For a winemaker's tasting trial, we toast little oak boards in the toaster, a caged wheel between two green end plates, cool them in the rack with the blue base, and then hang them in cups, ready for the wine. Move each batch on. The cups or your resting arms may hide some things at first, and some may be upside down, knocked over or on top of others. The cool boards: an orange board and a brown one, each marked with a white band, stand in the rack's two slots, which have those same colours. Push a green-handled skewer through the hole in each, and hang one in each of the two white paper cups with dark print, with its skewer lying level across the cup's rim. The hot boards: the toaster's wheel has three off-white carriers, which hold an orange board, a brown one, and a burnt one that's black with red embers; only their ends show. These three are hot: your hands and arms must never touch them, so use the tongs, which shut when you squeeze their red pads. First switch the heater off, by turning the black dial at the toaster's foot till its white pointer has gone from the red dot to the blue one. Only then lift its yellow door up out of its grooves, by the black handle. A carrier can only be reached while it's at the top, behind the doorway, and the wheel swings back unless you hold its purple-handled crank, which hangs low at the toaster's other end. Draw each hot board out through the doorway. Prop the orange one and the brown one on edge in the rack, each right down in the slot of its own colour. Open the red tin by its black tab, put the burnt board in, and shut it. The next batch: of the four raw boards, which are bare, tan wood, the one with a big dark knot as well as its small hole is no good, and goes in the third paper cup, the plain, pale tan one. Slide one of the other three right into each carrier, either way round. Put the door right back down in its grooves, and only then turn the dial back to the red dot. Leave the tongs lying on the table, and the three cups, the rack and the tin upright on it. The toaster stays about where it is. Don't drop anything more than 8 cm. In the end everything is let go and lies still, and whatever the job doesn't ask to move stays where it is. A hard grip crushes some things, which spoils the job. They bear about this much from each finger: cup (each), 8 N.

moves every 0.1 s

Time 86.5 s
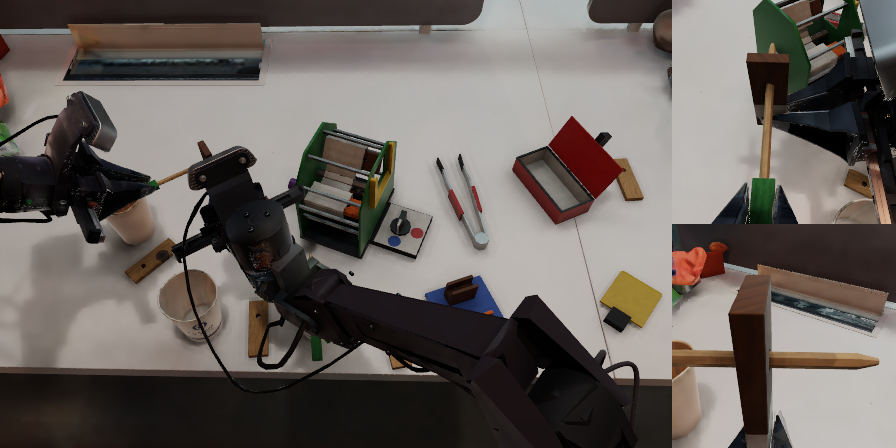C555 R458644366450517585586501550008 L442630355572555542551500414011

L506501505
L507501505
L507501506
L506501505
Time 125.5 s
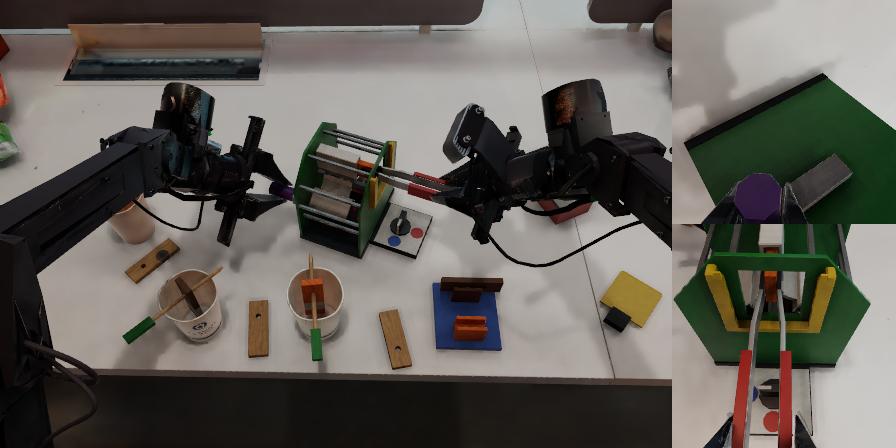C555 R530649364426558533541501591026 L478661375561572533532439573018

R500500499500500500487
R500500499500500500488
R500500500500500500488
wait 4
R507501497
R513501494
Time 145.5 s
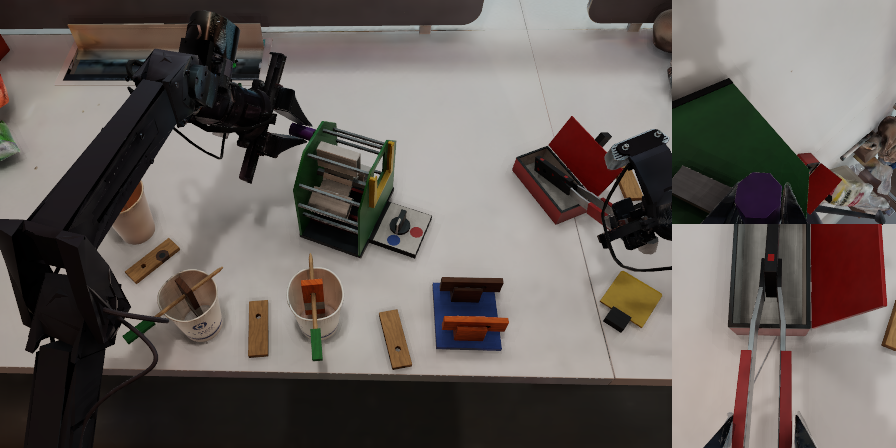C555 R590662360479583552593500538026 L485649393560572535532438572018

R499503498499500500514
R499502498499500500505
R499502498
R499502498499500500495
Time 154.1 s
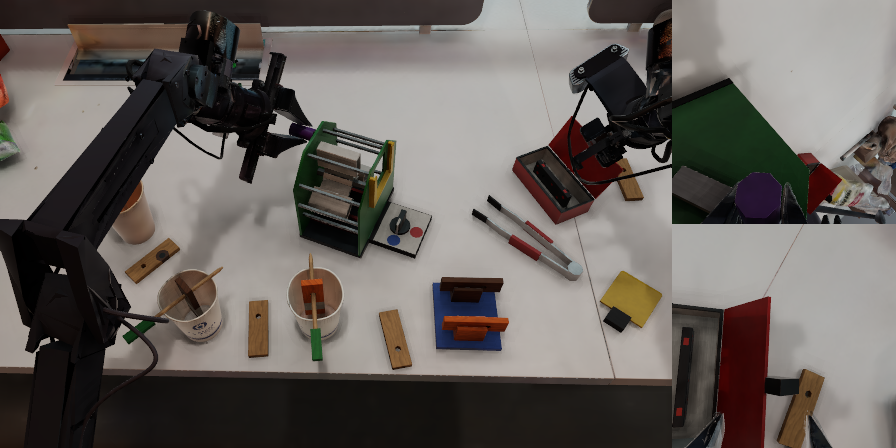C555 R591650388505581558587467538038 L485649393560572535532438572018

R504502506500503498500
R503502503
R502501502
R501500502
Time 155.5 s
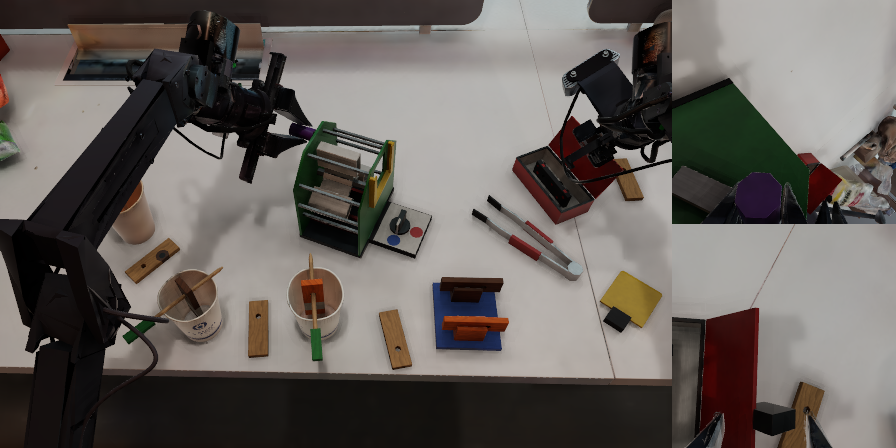C555 R593656392508581557587467536038 L485649393560572535532438572018

R503514513
R498503506502500497500
R492493498503500493500
R489488495503500493500
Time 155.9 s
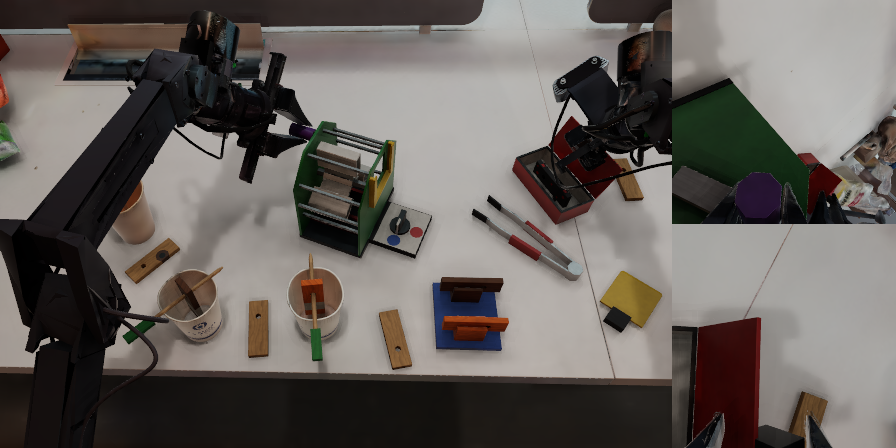C555 R592660394511581558586463535038 L485649393560572535532438572018

R489486496504499494500
R488489493504499493500
R486492490504500492500
R485493491504500493500
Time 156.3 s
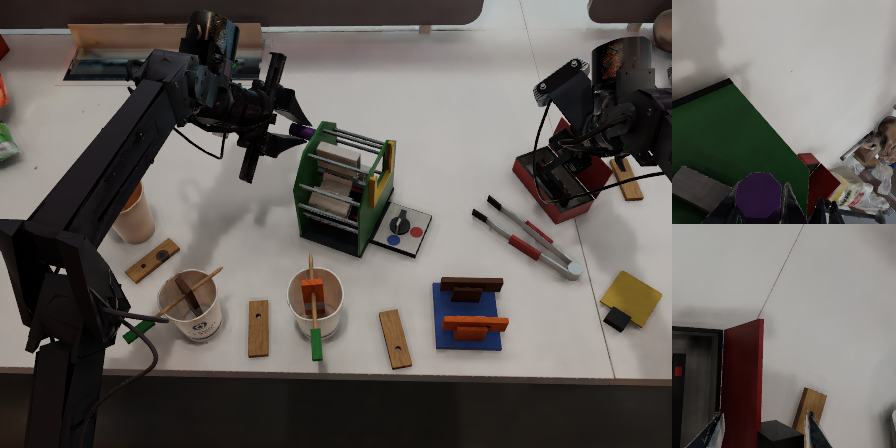C555 R587656392518577561582454534038 L485649393560572535532438572018

R488495494503500495500
R490499493503500494500
R488501491504501493500
R484505492505500492500
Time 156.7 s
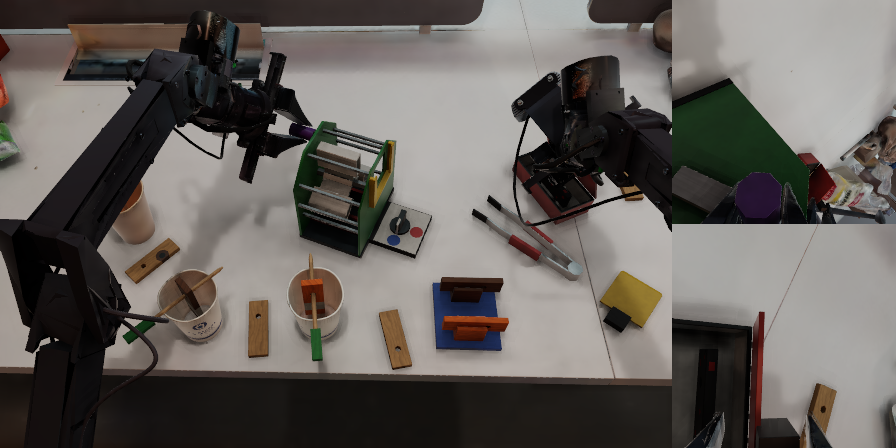C555 R580658388524574563578446533038 L485649393560572535532438572018

R484506494505500492500
R489509496505501492500
R492510496505501492500
R494511497505501492500
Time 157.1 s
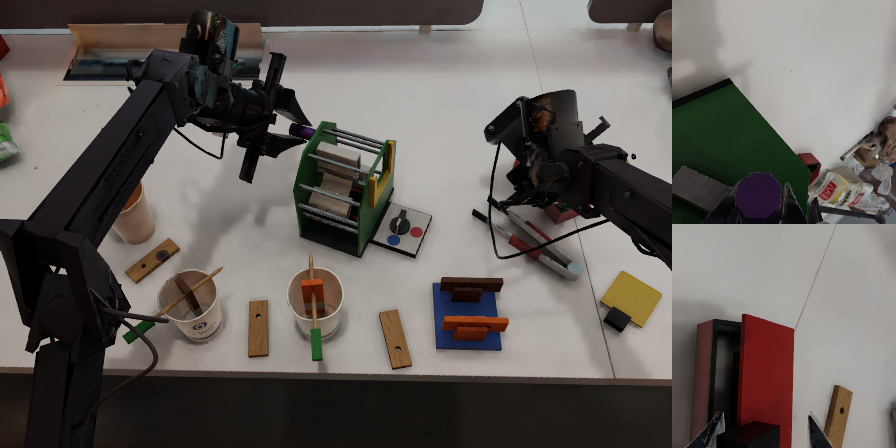C555 R575664386530568566572438531038 L485649393560572535532438572018

R494512498505500492500
R497512499504500493500
R499514499503500493500
R496501491502501495500
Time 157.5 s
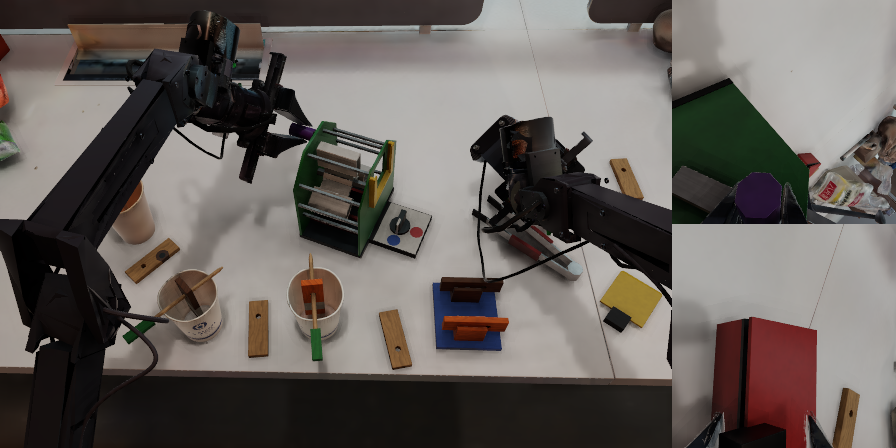C555 R573668385534563569568432529038 L485649393560572535532438572018

R493489483502501497500
R492482481
R494481483
R499490489
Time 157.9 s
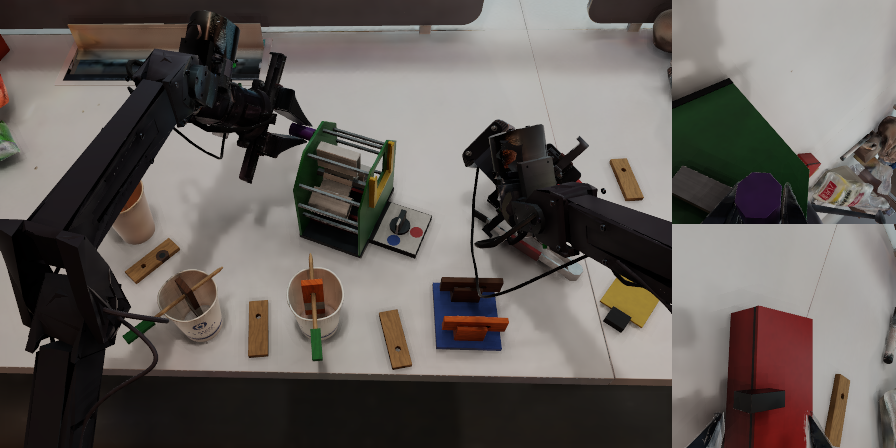C555 R569664380536561571566430527038 L485649393560572535532438572018

R501498494
R503500496
R503499497
R503499497
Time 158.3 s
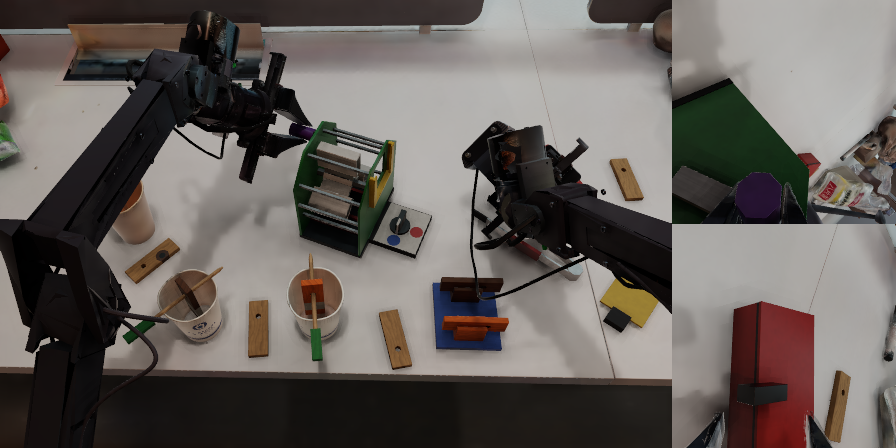C555 R569664379536561570566430527038 L485649393560572535532438572018

R502498498
R502499498
hold
hold
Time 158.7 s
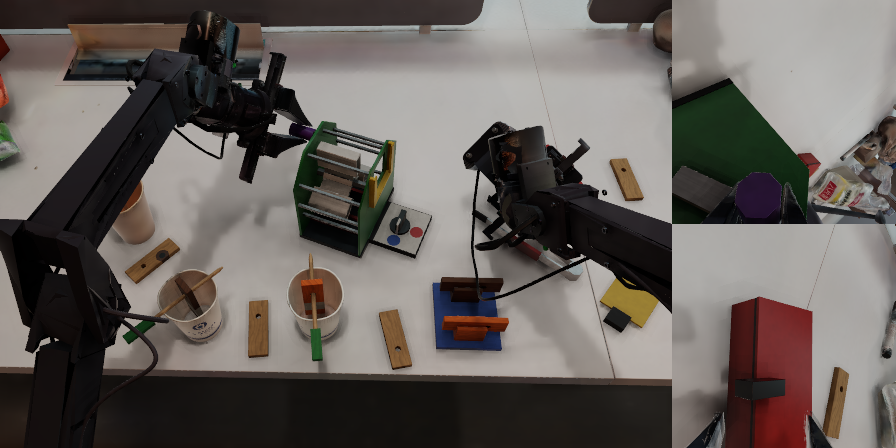C555 R569663378537561570566430527038 L485649393560572535532438572018

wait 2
R506494500502500504500
R511487499504500508500
R518480500508500514500
R522478501510500518500
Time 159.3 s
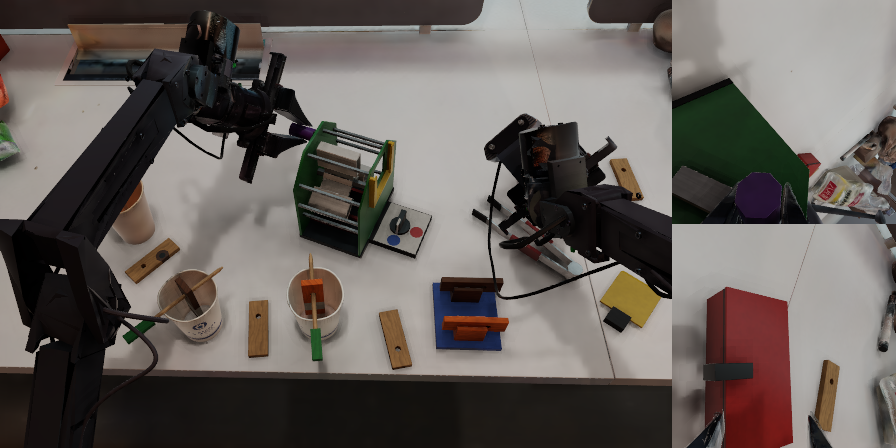C555 R575658377531561573574436522038 L485649393560572535532438572018

R525482501511500521500
R526485502511499521500
R528490501512499521504
R528493501512498520500
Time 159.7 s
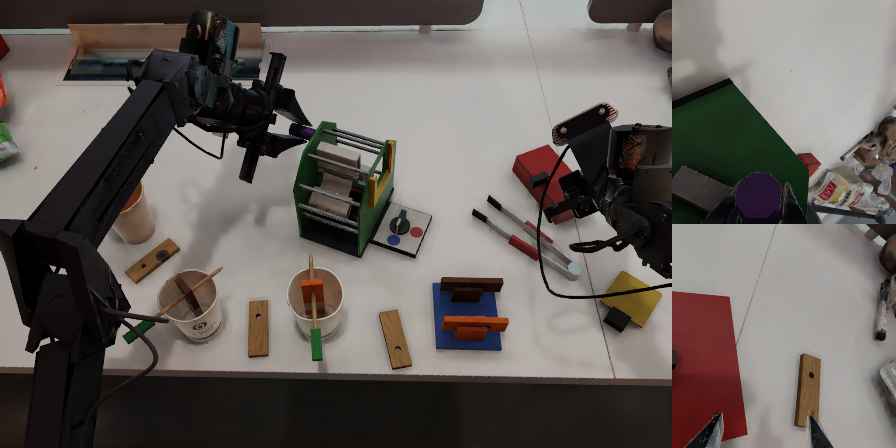C555 R588654376519557580588454512040 L485649393560572535532438572018

R529497502512498520500
R529500502513498520500
R527506502513499521500
R525511502512499520500
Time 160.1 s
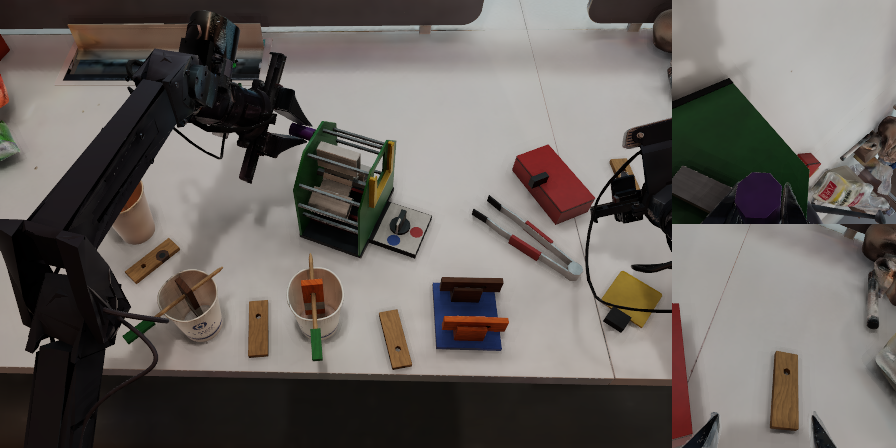C555 R600655374509549587596473505041 L485649393560572535532438572018

R513509503508498513500
R508511502507497510500
R505512503507497509500
R507516502506498509500
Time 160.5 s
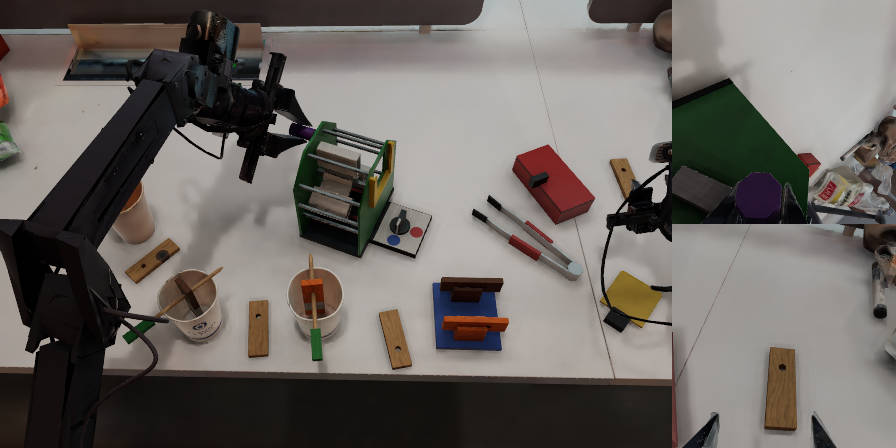C555 R607662374502541591599489503041 L485649393560572535532438572018

R507513502505499508500
R504508502505498506500
R500504502504497504500
R499505501503498503500
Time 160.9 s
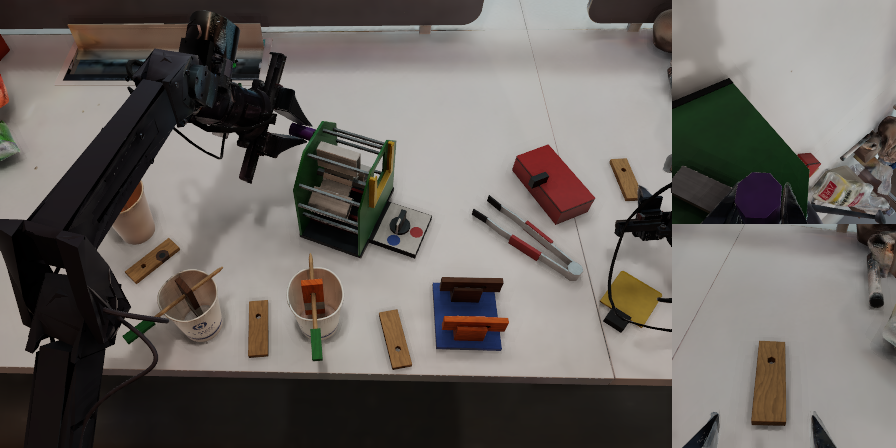C555 R609665374500537593600495502041 L485649393560572535532438572018

R499506501503498503500
R501508501502498503500
R501507501502498503500
R501507501502498503500
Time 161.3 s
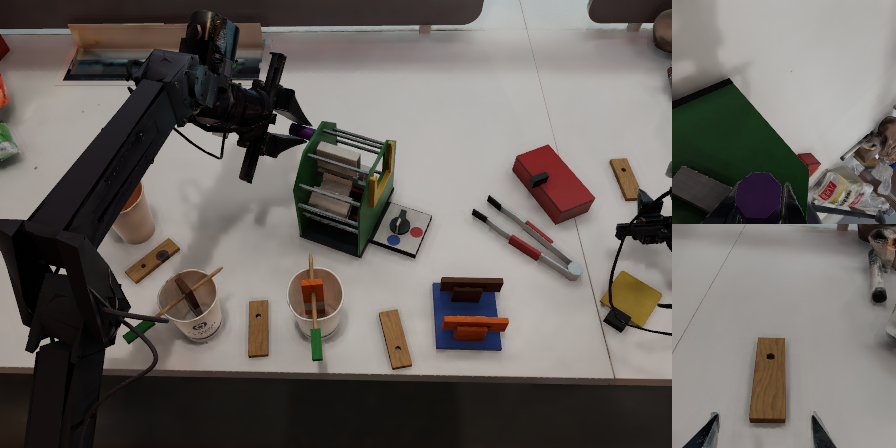C555 R610667374499536593600498502041 L485649393560572535532438572018

R500506501502498502500
R498504501502498502500
R497502501
R497501501
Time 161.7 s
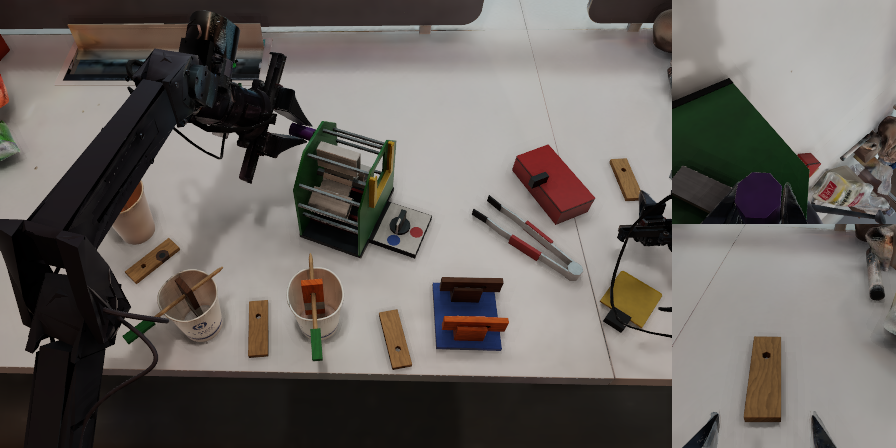C555 R611668374498534594600500502041 L485649393560572535532438572018

R497502500
R497502500
R497502500
R498501500
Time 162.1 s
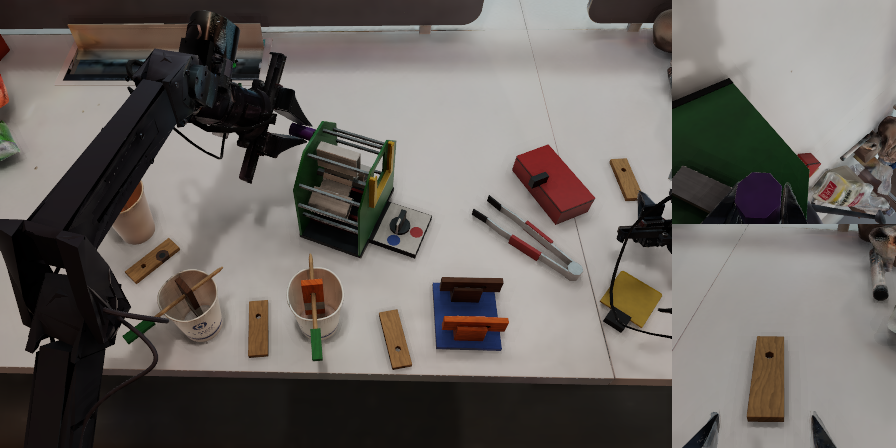C555 R611668374497534594600501503041 L485649393560572535532438572018

hold
hold
hold
hold
R500504505
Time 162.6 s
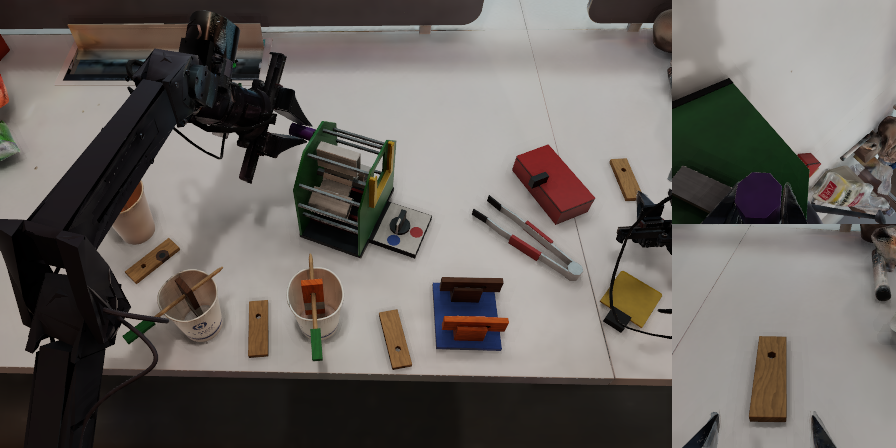C555 R610669374497534594600501503041 L485649393560572535532438572018

R499507511
R499510516
R499509517500501499500
R500508515
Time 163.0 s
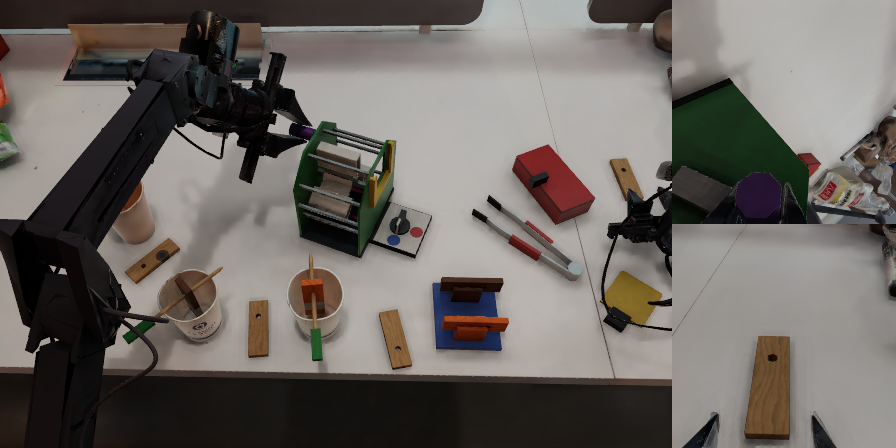C555 R610673379496534594600500504041 L485649393560572535532438572018

R500504510
R500505507
R500505507
R501506507
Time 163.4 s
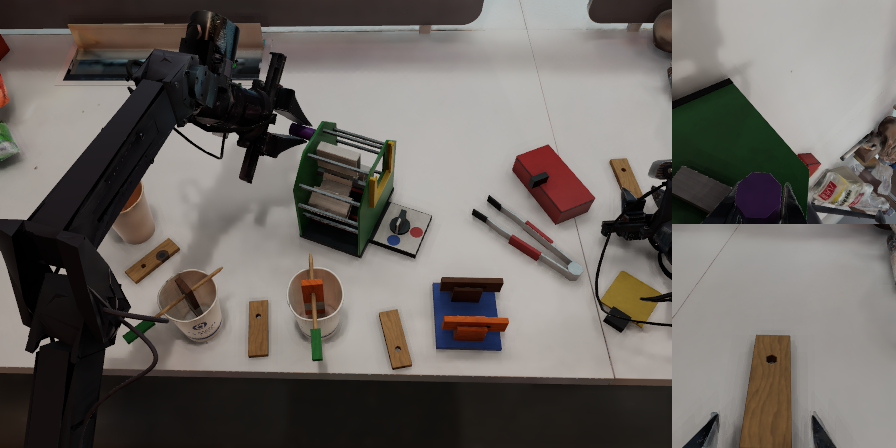C555 R610676382496535594600500504041 L485649393560572535532438572018

R501504506
R501501504
R500502503
R500503504
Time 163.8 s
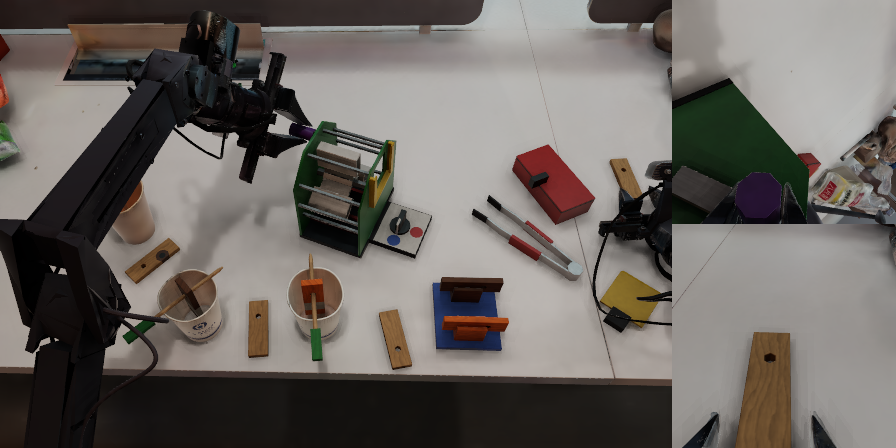C555 R610678383496535594600500504041 L485649393560572535532438572018

R500504504
R501501503
R501498502
R501498502
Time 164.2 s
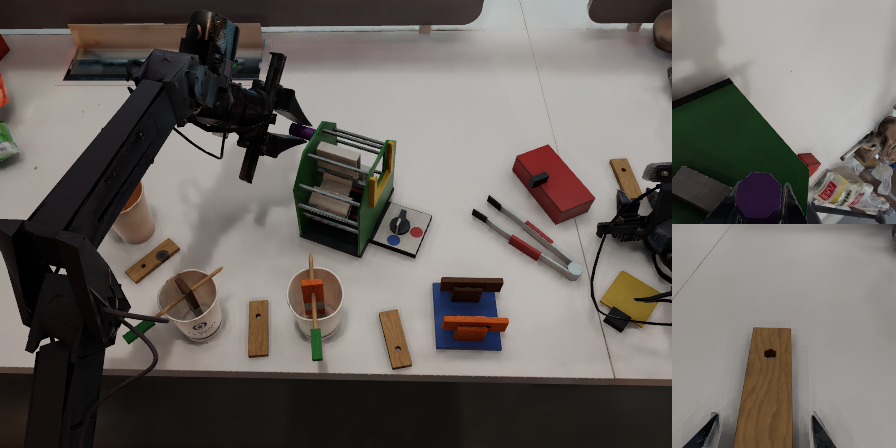C555 R610679383496535594600500504041 L485649393560572535532438572018

R501498502
R501498502500501500460
R501498502500501500460
R500499501500501500473
